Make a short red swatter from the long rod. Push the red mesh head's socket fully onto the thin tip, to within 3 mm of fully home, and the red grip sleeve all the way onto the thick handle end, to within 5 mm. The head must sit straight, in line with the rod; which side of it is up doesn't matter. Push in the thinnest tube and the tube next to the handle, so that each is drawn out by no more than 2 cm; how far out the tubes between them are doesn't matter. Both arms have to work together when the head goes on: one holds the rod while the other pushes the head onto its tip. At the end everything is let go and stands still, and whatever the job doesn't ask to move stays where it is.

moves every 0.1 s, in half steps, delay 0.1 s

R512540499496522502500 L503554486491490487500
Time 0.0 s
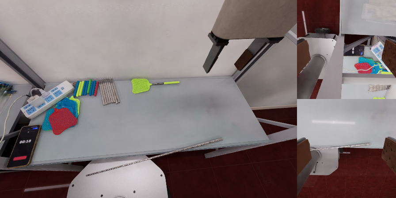C558 R552554309502600497599499513084 L342550261501600502486498599084

R526576504494544501500 L506610474482480474500
R532592499492550499500 L504630456476472472500
R533590493492550499500 L503628446476468474500
R535590487492548499500 L505624440476464478500
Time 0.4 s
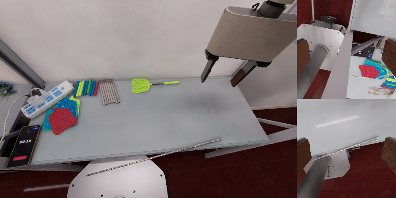C558 R557570308498600491598500482084 L344571255518598492472513595084

R537590485492548497500 L508622436476462482500
R538588479492548495500 L512622435475460486494
R538586475491548493500 L514620433475458488494
R539584471491548493500 L523620440477458492500
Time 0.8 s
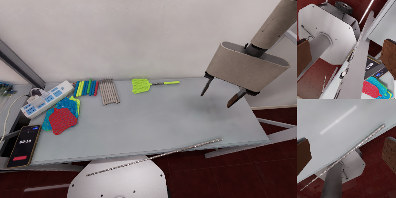C558 R564589304496599486585496447084 L347596243534593483450533580081

R539582467493546493500 L533622449476458494500
R542578462493546491500 L546622458478462496500
R542578458491546489500 L555620467482464498500
R542574454491544489500 L564618476488466499495
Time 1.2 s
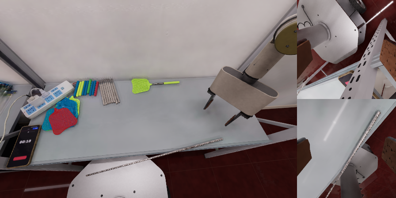C558 R572607296495598480559487421084 L355621235544588483430545555080

R544572452491544487500 L570616482490466499495
R545568448491544485500 L576612485496466498500
R545566444493544485500 L579612489502466498500
R527538468497524492500 L545566488500482498500
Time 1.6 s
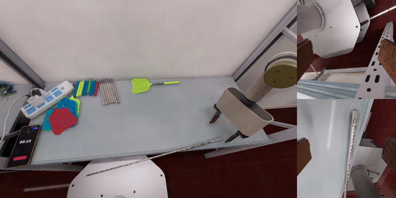C558 R581622285497597475527477407084 L370644234548587492418548533076

R509508493 L515518487
R499498508
R499498508
R499496508 L496502502
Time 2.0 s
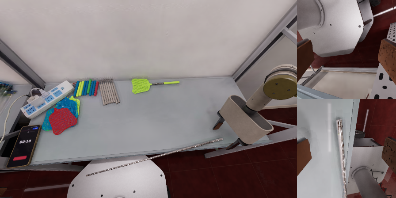C558 R584625281497596473519474405084 L375649232549587494418549529076

R499496508 L496502502
R499498506
hold
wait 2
R477510492505500516477
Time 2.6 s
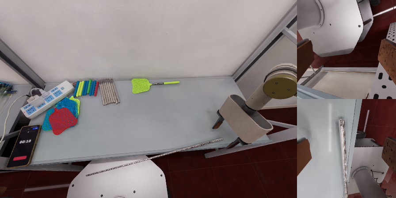C558 R584625281497596474520475405084 L374650232549587494418549529076

R451520484507502535477
R450524475507504537468
R452524478507502537474
R460524480507502535482
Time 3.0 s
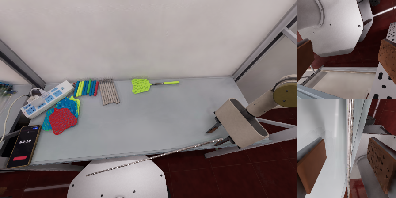C558 R574629280475595480525487404044 L374650232549587494418549530075

R467522483505504533490
R473520486505502529500
R479520490506502527500
R489516493501502516500
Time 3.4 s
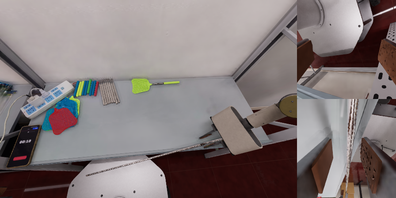C558 R566633277453587486526498403032 L374650232549587494418549530075

R498512496
R500508500
R500508500
R500504500500500500469
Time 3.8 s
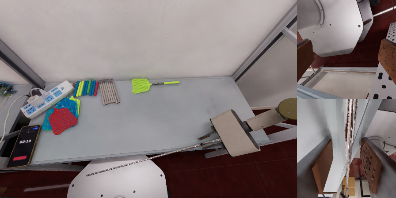C558 R566635277449585486525499403031 L374650232549587494418549530075

R500500498502500500469
R502496500502500500489
R500500500500500500492
R500500500500500500492
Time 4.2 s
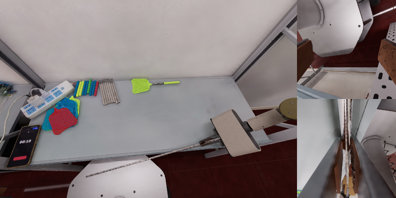C558 R566634277448584486524499403008 L374650232549587494418549530075

R502502500500500500492
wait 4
R500500500500498498518
R500502500500498498518
R498502500500500500483
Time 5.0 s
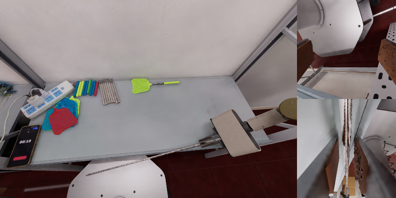C558 R566634277449585486525499403021 L374650232549587494418549530075

R500502500500500500474
R500500500500498498492
R500500500500500500493
R500500500500500500493
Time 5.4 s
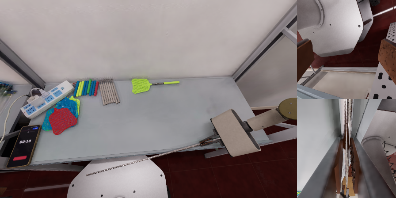C558 R566634277449585486525499403008 L374650232549587494418549530075

hold
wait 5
R500484500 L539542508510480499500
R500466500 L577582515520462496500
R501458508 L600560509528460482495
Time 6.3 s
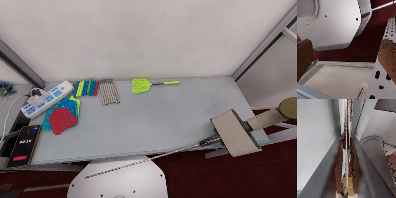C558 R566633276449585485525499403008 L378656236549587506415547523075

R503458512 L607526518536460475495
R507462529502498500493 L589492512530468475500
R506480525 L566474500518484478500
R505480531502498500493 L573452513525484470500
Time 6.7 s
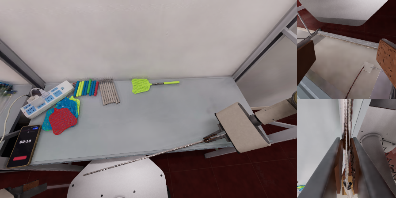C558 R567625280449585485525499403008 L397659240557573538419557512072

R512474547500494500493 L589422520530480459500
R516470568502492500493 L594408508527480450500
R513468574502492500493 L587400512521484450495
R515470574500494500493 L587398514515488449495
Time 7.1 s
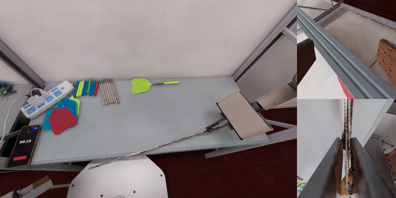C558 R570620290450585483530499405008 L414641244568543560438577515070

R515470576500492500493 L587404532509492449500
R515470576502492500493 L593412542503494448500
R513470575502492502493 L595426563498498456500
R515472574500492502493 L598440573491502461500
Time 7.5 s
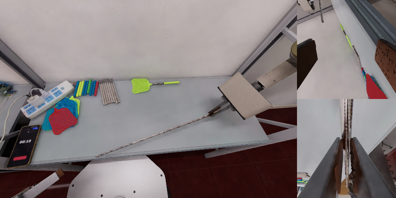C558 R574614305451585481535499406008 L433622252574514566469594516068

R515472576500494500493 L599444579487504467494
R515470576502494500493 L601448579485508470495
R513470574502492500493 L606446574484512474500
R513470574500492500493 L606444570484514478500
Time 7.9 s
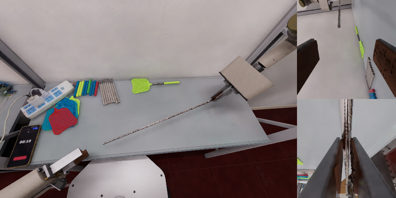C558 R578608320452585478540499408008 L453612267579502561493600506063

R506482545 L563462540493508489500
R499494514 L519484512
R500500500
hold
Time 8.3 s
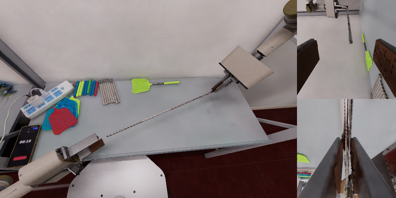C558 R579605328453585477542499409008 L464605274582499557500600501063

hold
L517506512500500500475
L536510523500500500475
L544506524500500498471
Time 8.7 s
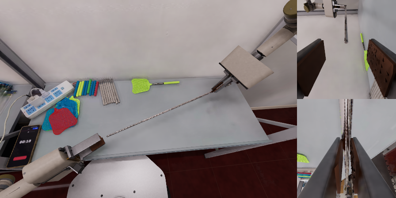C558 R579605328453585477542499409008 L466607276582500558499600501045

L542502522500500498477
L531500515500502500481
L521498508500502500488
L510498505500500500487
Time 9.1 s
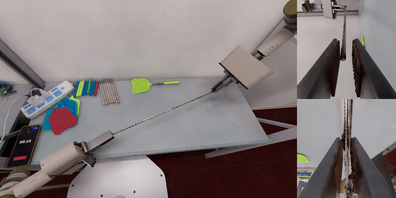C558 R579605328453585477543499409008 L473608280582500557500600501012

L504498502500500500490
hold
hold
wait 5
R477500490
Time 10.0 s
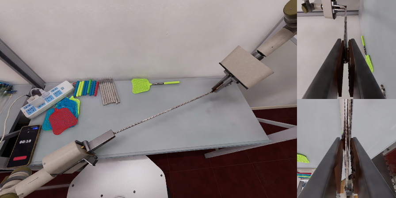C558 R579605328453585477542499409008 L474607280582500557500600501004

R454502480
R429502465
R414504456
R408504454
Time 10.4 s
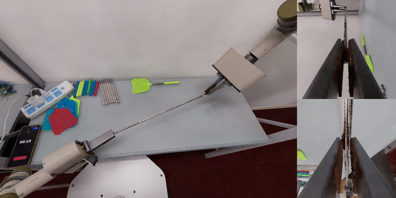C558 R568605323453585477543499410008 L474607280582500557500600501004

R406502453
R406502453
R408504454
R408504454
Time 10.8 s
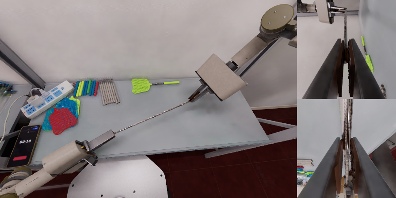C558 R548606314452585477543500409008 L474607280582500557500600501004

R406504453
R404504453
R404502453
R406502453
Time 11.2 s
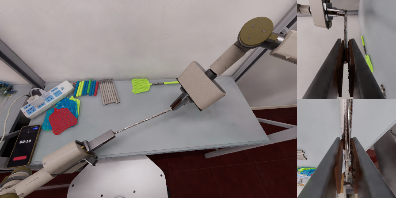C558 R528606304452585477542500409008 L474608280582500557500600501004

R406504453
R404504453
R404502453
R404504451
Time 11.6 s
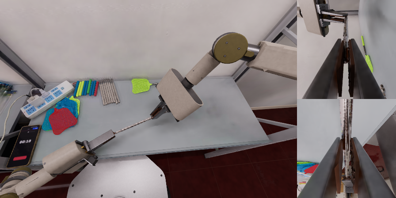C558 R508607295452585477542499409008 L474608280582500557500600501004

R404504451
R421502461
R441500469
R456502476
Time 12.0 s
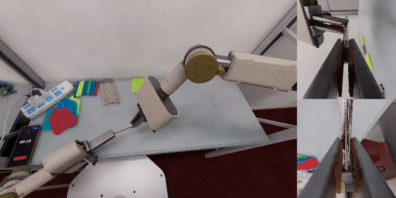C558 R491608288453585478542500409008 L474608281582500557499600500004

R465502483
R473500486
R479500488
R483500490
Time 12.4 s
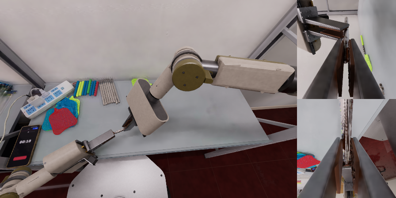C558 R485608285453585478542500409008 L473608281582500557499600500004

R485500491
R490500495
R496500496
R498500496
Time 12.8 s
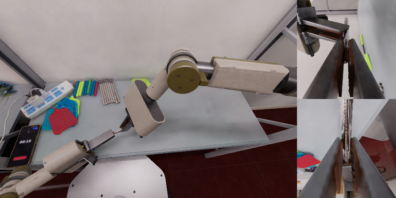C558 R483608284453586478542500409008 L473609281582501558499600500004

R498498496
R496498496
R496500498
R498500496
R498498496
R496498496
R496498496
R498498496
R498500496
R496500498
R500498498500500500515
R502498498500500500515
R500474500500500500513
R498448504500500500506
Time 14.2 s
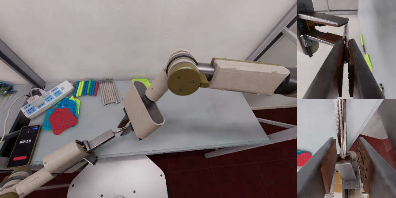C558 R482607282452585477543499410024 L473608281582500558499600500004

R482460522502524502500
R466482539502546502500
R456504548502558500500
R447512553502564502500
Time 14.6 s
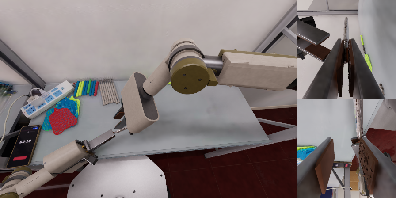C558 R477601289448585489519499402028 L473608281582500558499600500004

R445516551502566502500
R445518553502566502500
R443516551502564502500
R443518549502564502500
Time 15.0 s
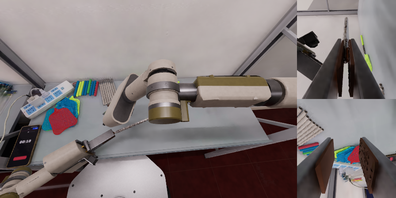C558 R466604301449584517468500405028 L473608281582500558499600500004

R441520551502566502500
R439524551502566502500
R437530551502562502500
R435536550502560504500
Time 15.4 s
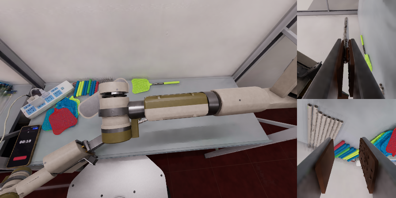C558 R456609314464584541426501433028 L473608281582500558499600500004

R437546553500560502505
R437554553500558502505
R435558552502556502500
R437562553500558502500
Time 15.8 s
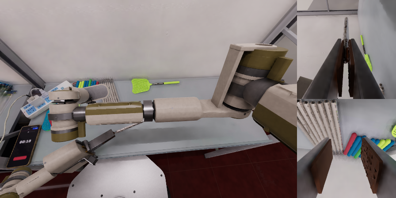C558 R444619327485583554404500473033 L473608281582500558499600500004

R460536524500532502500
R482506498
hold
hold
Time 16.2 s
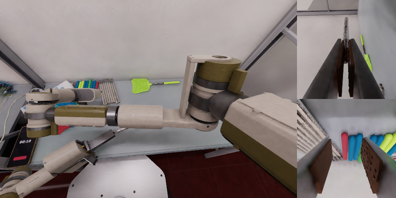C558 R437625332495582556400498493033 L473608281582500558499600500004

hold
R501514514500486500490
R502526526500472500490
R508534525500484498489
R505536516500498498491
